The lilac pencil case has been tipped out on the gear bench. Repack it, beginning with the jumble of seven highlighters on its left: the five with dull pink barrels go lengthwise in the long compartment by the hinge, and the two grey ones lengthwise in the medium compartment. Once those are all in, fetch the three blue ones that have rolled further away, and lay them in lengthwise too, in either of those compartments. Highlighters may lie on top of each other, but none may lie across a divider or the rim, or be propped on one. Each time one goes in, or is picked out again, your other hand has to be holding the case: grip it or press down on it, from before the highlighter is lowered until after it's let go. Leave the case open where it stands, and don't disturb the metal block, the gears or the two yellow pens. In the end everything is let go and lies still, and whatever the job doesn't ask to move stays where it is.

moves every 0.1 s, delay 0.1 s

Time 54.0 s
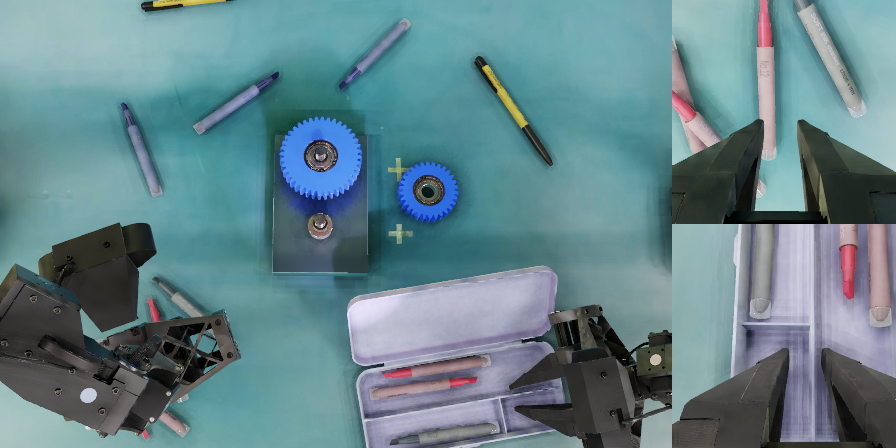C578 R554699247434573486480500598016 L467687257497598517594497535016

R501503503 L490516507504499507500
R501503503 L493512506503499505500
R501504503 L495507504502500503500
R500503503 L498503502
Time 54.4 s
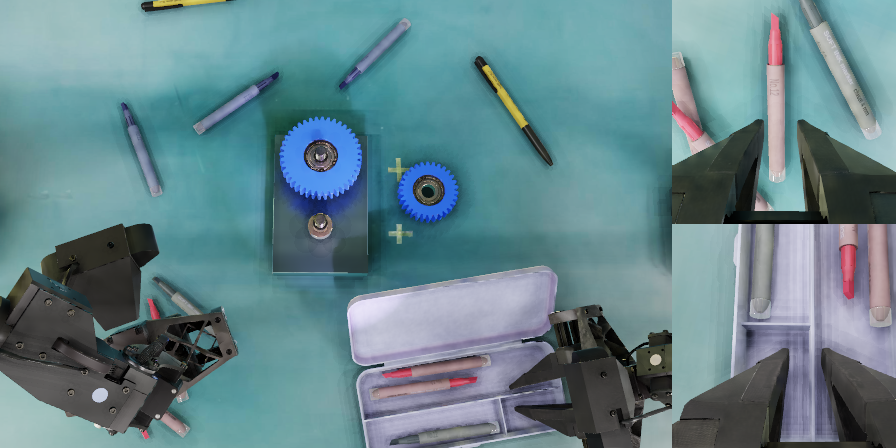C578 R554699247434573486480500598016 L464690259492598520594500535016

R500503503
R501503503
R501504504
R501503503
R501503503
R501503503 L499507500500500500506
R501503503 L499513501500499500506
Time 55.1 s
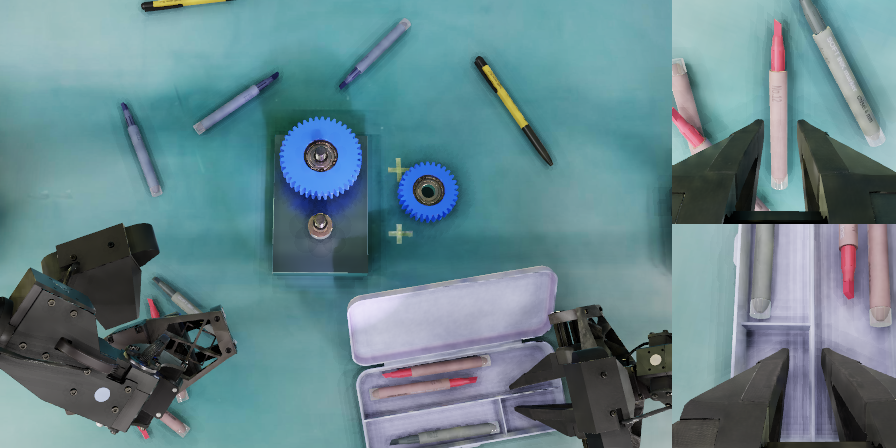C578 R554699247433573486480500598016 L464691259491597521594501535018

R501503503 L500512500
R501503503 L500511501
R501503503 L500511501
R501503503 L501510501
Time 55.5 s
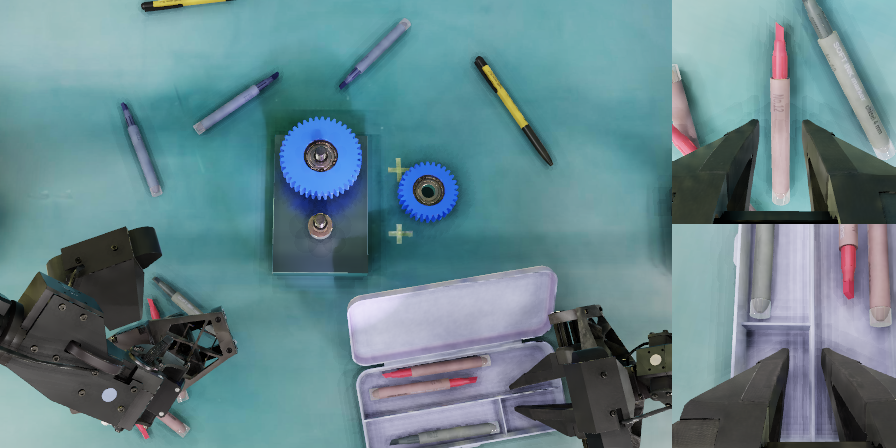C578 R554699247433573486480500598016 L464696259491597521594501535021

R501503503 L501509500
R501503503 L501508500
R501503503 L500507500
R501503503 L500507500
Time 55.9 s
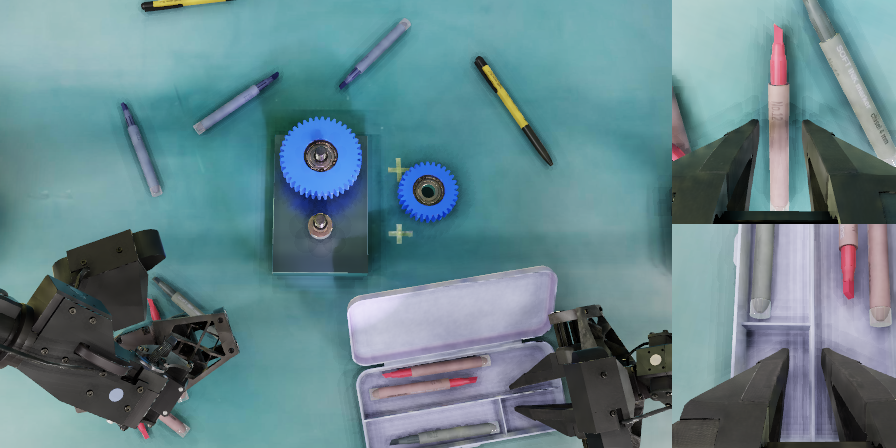C578 R554699247433573486480500598016 L464699259491597521594501535021

R501503503 L500507500
R501503503 L500505500
R501503503 L500503501
R501503503 L500502501
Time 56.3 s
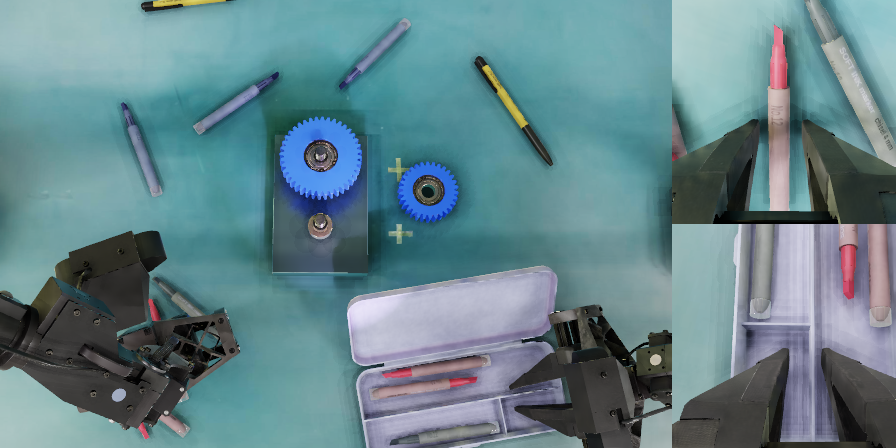C578 R554699247433573486480500598016 L464700259491597521594501535021

R501503503 L500502500
R501503503 L500502501
R501504503
R501503503 L500502501
R501503503 L500502501
R501503503 L500502501500500500478
R501503503 L500502501500500500478
R501503503 L498502499499500500490
R501503503 L499502500500500500491
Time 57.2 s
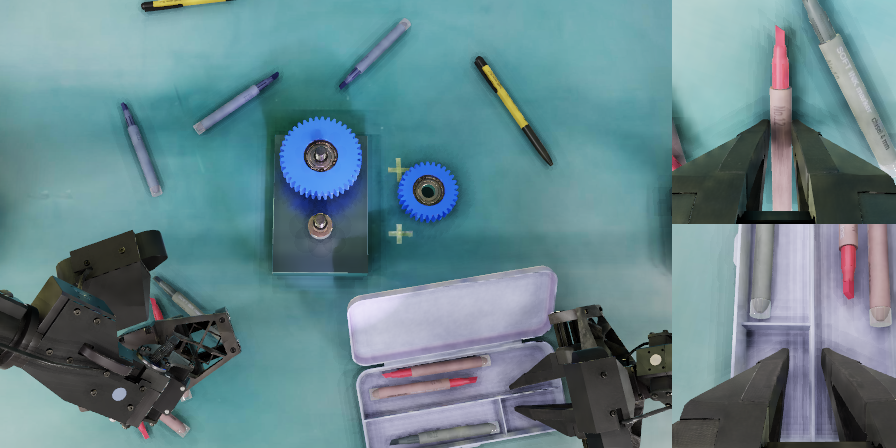C578 R554699247433573486480500598016 L464700259492598521594500535010

R501503503 L499501500500499500491
R501504503 L498502499
R501503503 L498489499
R501503503 L498477500
R501503503 L500465499
R501503503 L504459497
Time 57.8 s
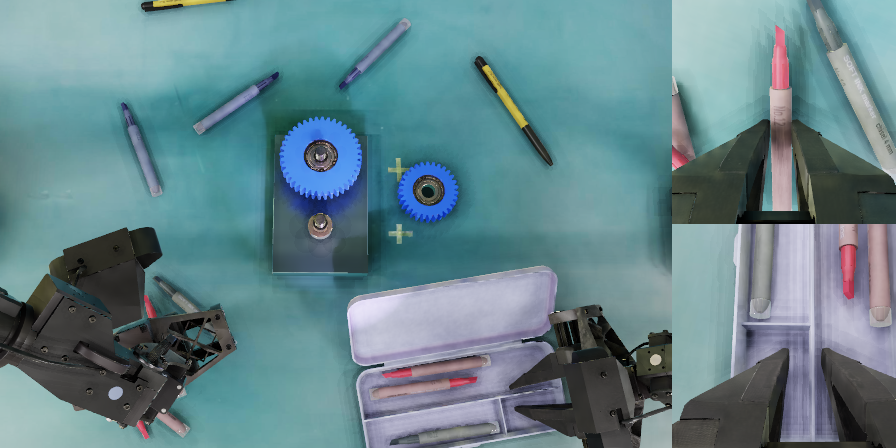C578 R554699247433573486480500598016 L462695260489597522593502537010

R501503503 L505470496498501498491
R501503503 L505482496498501498491
R501504503 L505490496498501497491
R500503503 L506491496498501497491
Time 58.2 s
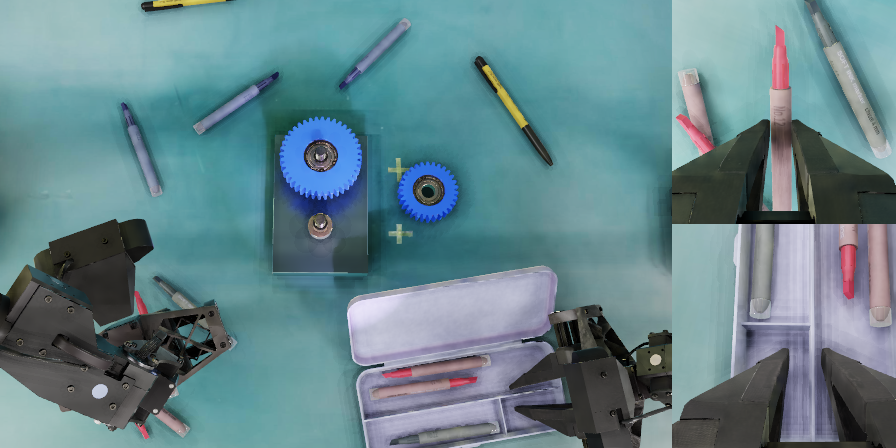C578 R554699247433573486480500598016 L462690260489597522593503536010

R501503503 L506492496498501497491
R501503503 L505492497
R501503503 L505493497
R501503503 L503496498
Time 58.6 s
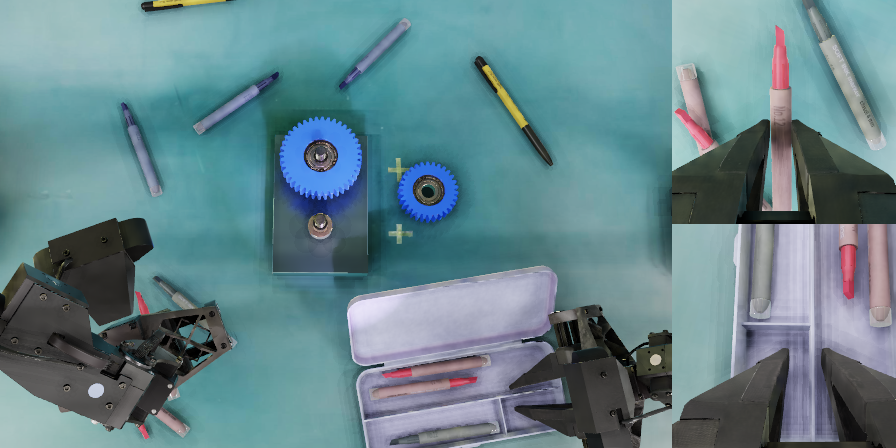C578 R554699247433573486480500598016 L463688260491597521593501536010

R501503503 L502498499
R501503503
R501503503
R500503503
R501504503
R501503503 L505485498500506500491
R501503503 L509470496501512501491
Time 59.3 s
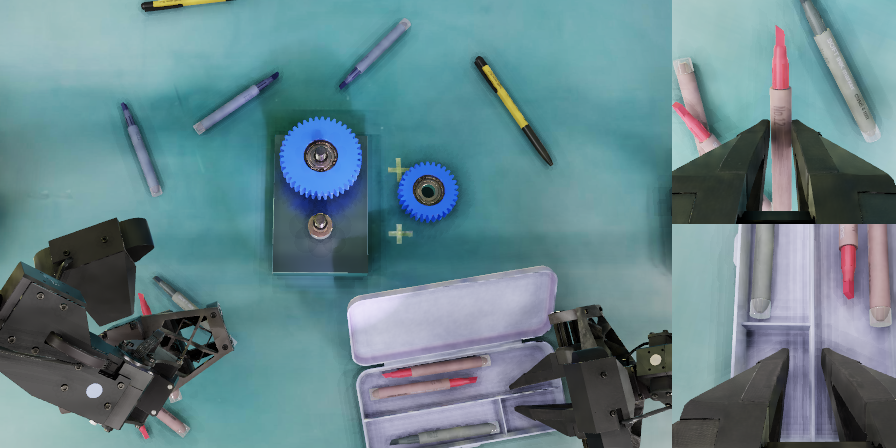C578 R554699247433573486480500598016 L464687259492598520594501533010

R501503504 L519467493501517501491
R501503503 L527473489501520501491
R501503503 L521485491501514500491
R501503503 L523495490501514501491
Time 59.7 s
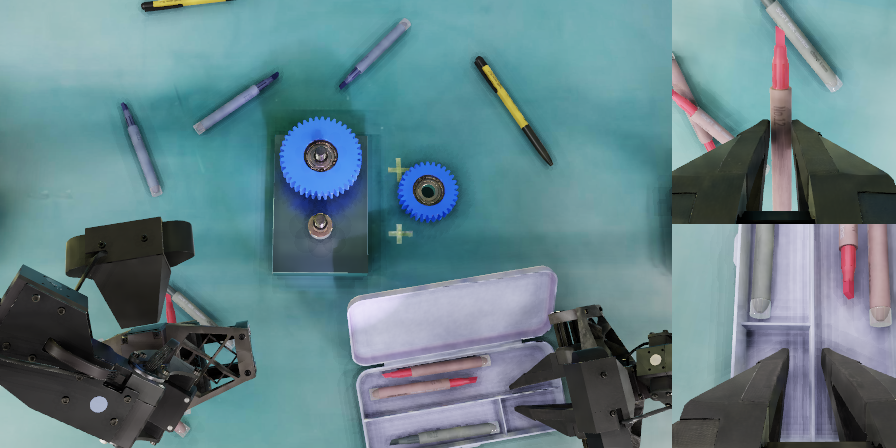C578 R554699247433573486480500598016 L472676257496598521599501514010

R501503504 L529499487502518502491
R501503503 L523501490502514501491
R501503503 L525501489501514501491
R501503503 L531501487501518501491
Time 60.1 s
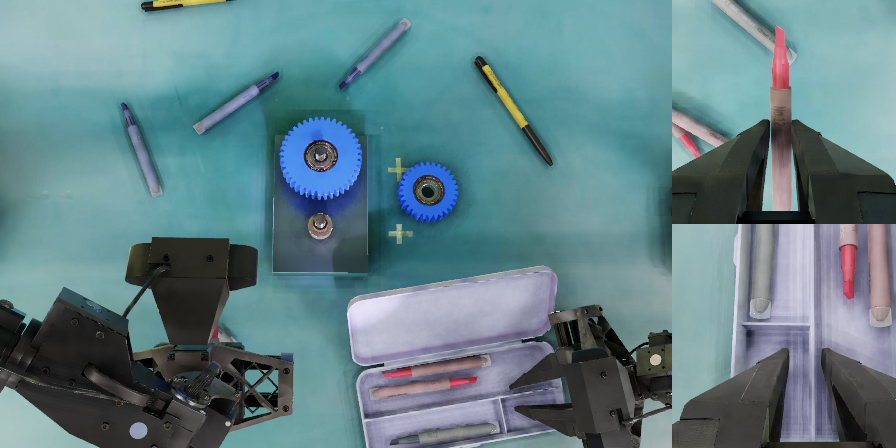C578 R554699247433573486480500598016 L481675253499598522600502495010

R501503503 L523502492501514501491
R501503503 L525502493501514500491
R501503503 L531501493502517500491
R501504503 L538501493502521501491
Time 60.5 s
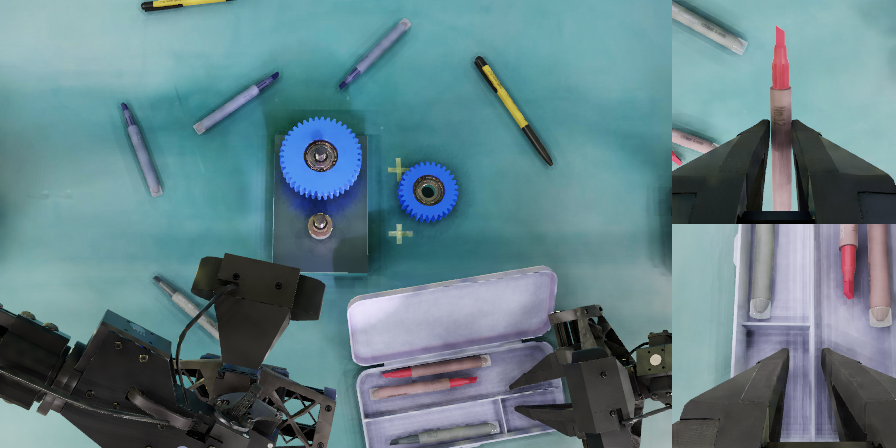C578 R554699247433573486480500598016 L491675249503598521596503474010

R501503503 L540500495501521501491
R501503503 L539501498501521500491
R501503503 L539500499501521500491
R501503503 L537500500501521500491
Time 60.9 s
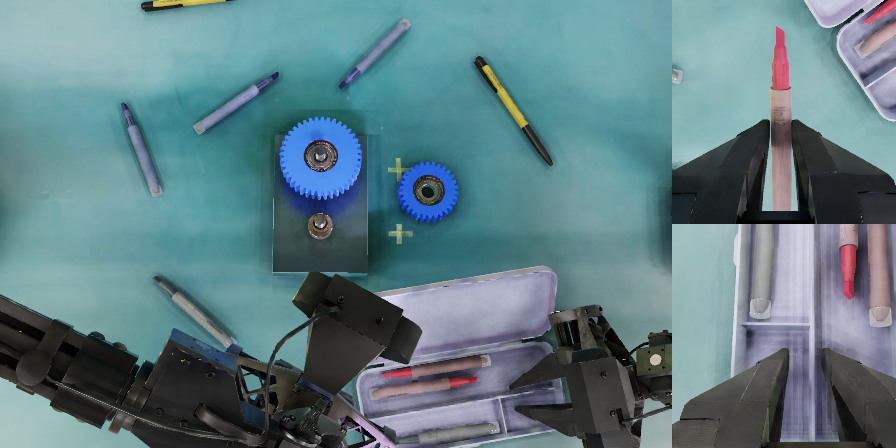C578 R554699247433573486480500598016 L504675247508598520585504447010

R501503503 L536499501501521500491
R501503503 L533499501501521500491
R501503503 L532498501501521499491
R501503503 L529499501501521500491
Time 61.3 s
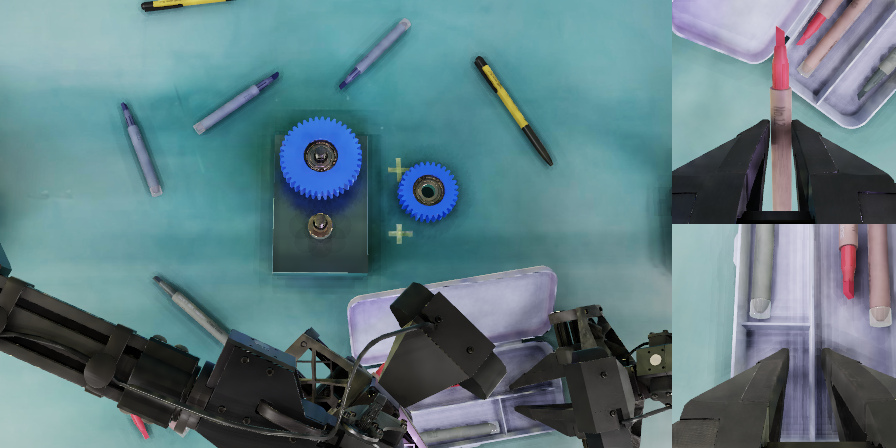C578 R554699247433573486480500598016 L515675247512598518567506426010

R501503503 L528498500500521500491
R500503503 L525498500500520500491
R501503503 L524499501500520499491
R501503503 L523500501500521499491
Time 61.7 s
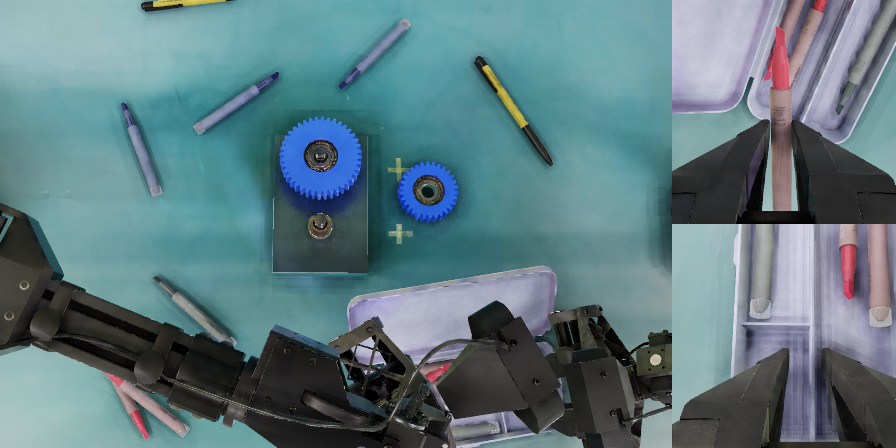C578 R554699247433573486480500598016 L524675247515598514544506410010

R501504503 L521502500500521500491
R501504503 L520514499500520500491
R501503503 L519523499499517499491
R500503503 L514519499499511498491
